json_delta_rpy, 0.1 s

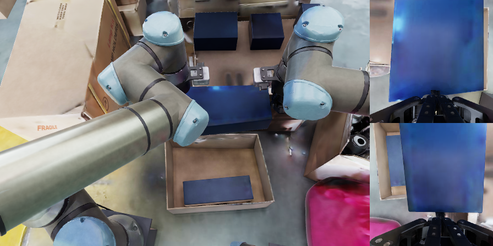R 452 -144 418, 3 2 -100, 99 16 3, 0. L 407 128 417, -3 -3 -100, -97 -22 3, 0. Camera 81 -4 1058, 39 16 -91, 18 -98 -9

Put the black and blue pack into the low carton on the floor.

{"right": {"position": {"x": -16.6, "y": 4.6, "z": -16.5}, "rotation": {"roll": 0.2, "pitch": 0.0, "yaw": -0.4}}, "left": {"position": {"x": -15.2, "y": 4.9, "z": -17.0}, "rotation": {"roll": -0.1, "pitch": -0.5, "yaw": 0.0}}}
